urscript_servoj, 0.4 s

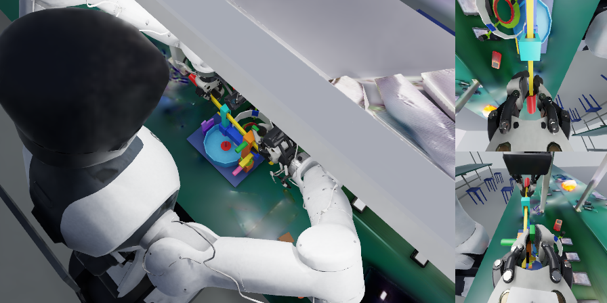R joints 48 -48 -79 -103 -27 -36 -58, 374 -110 309, 1 99 -14, 100 -1 0, 10. L joints -60 -76 44 -102 -31 -32 -55, 356 62 314, 0 -2 -100, -100 1 0, 8. Camera 54 -318 1131, 24 25 -94, 71 -70 0
servoj([0.8384, -0.8319, -1.3759, -1.7953, -0.4755, -0.6281, -1.0043]) # right
rq_move(234) # right
servoj([-1.0499, -1.3342, 0.7701, -1.7813, -0.5491, -0.5559, -0.9535]) # left
rq_move(238) # left

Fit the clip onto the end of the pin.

servoj([0.8477, -0.8331, -1.3827, -1.7999, -0.4742, -0.6287, -1.0007]) # right
rq_move(206) # right
rq_move(255) # left
